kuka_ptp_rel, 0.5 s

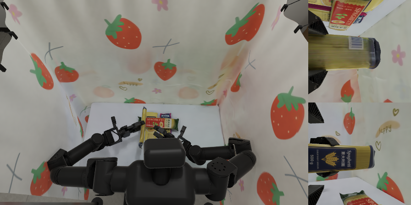R joints -52 -51 110 -120 -138 -26 31, 350 52 179, 50 86 0, 0 0 -100, 108. L joints -12 67 -49 -106 126 21 -26, 381 109 173, 47 -88 -9, 0 -11 99, 65. Camera -83 27 1333, 48 1 -88, 4 -100 1

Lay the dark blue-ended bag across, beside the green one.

R: GRIP(107.7)
L: PTP_REL {A1 0.99, A2 -1.95, A3 -0.17, A4 1.69, A5 0.67, A6 -0.44, A7 -3.92}
L: GRIP(48.2)
